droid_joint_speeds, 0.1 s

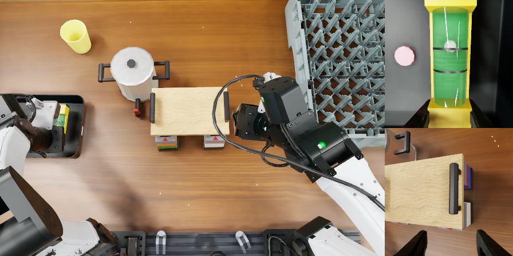R joints 29 68 62 -47 -3 34, 272 -87 226, 49 34 -80, 1 -92 -38, 44. L joints 34 94 51 -35 8 33, 276 397 48, 26 -1 -97, -2 -100 0, 28. Camera 33 24 898, 30 0 -95, -1 -100 -1

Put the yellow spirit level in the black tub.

[0.00, 0.00, 0.00, 0.00, 0.00, 0.00, 0.52, 0.00, 0.00, 0.00, 0.00, 0.00, 0.00, 0.80]
